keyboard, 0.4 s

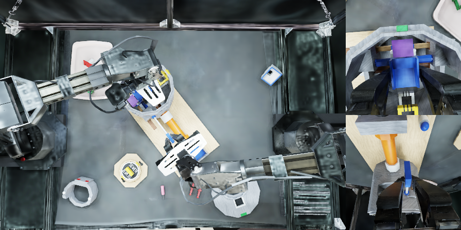R 6 723 -2, -29 88 38, -79 0 -61, 10. L -83 723 143, -21 96 -16, -60 0 80, 40. Camera 846, 2 99 10, 100 -2 0

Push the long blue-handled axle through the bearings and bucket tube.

R> a4 f1 w5 x10 L> x40
